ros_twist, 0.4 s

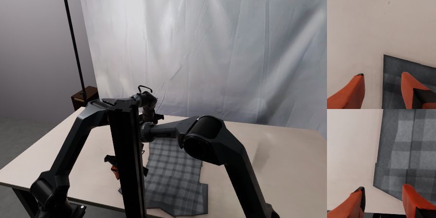R 156 128 62, 2 17 -99, -10 -98 -17, 45. L 525 131 56, 41 13 -90, 29 -96 0, 44. Camera -272 -95 620, 86 15 -49, 17 -98 0

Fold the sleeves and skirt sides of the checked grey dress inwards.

right_twist: {linear: {x: 0.002, y: 0.019, z: -0.019}, angular: {x: -0.01, y: 0.01, z: -0.16}}
right_gripper: {position: 0.046}
left_twist: {linear: {x: -0.001, y: -0.001, z: 0.000}, angular: {x: 0.00, y: 0.00, z: 0.00}}
left_gripper: {position: 0.045}
